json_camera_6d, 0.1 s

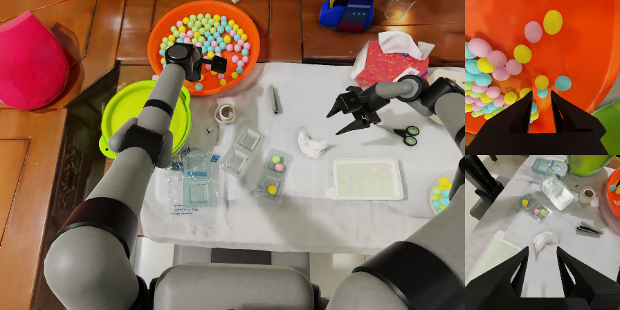R 267 -81 807, -59 46 66, -38 -88 28, 49. L -127 -255 999, -2 18 98, -9 98 -18, 32. Camera 907, -4 -28 -96
{"right": {"position": [0.267, -0.081, 0.807], "rotation": [-0.717, 0.085, -0.692, -0.377, -0.882, 0.282], "gripper": 0.049}, "left": {"position": [-0.127, -0.255, 0.999], "rotation": [0.996, 0.094, 0.002, -0.092, 0.980, -0.177], "gripper": 0.032}}

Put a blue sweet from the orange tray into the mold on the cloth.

{"right": {"position": [0.267, -0.081, 0.807], "rotation": [-0.717, 0.085, -0.692, -0.377, -0.882, 0.282], "gripper": 0.050}, "left": {"position": [-0.126, -0.252, 1.002], "rotation": [0.994, 0.105, -0.005, -0.104, 0.979, -0.176], "gripper": 0.032}}
